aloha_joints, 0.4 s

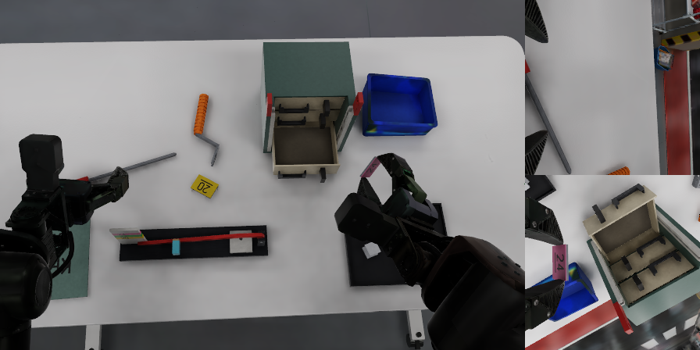R joints -16 -54 44 -134 -7 63 -8, 491 -215 107, 81 9 -57, 54 -47 70, 43. L joints -3 16 3 -116 16 64 -1, 531 282 46, 75 -6 -66, -7 -100 0, 96. Camera 174 11 858, 38 -4 -92, -2 -100 4
[-0.051, 0.273, 0.057, -2.016, 0.284, 1.125, -0.014, 1.00, -0.275, -0.941, 0.760, -2.334, -0.128, 1.107, -0.139, 0.45]

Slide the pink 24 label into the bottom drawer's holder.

[-0.051, 0.273, 0.057, -2.016, 0.284, 1.125, -0.014, 1.00, -0.146, -0.651, 0.616, -2.326, -0.197, 1.195, -0.325, 0.33]
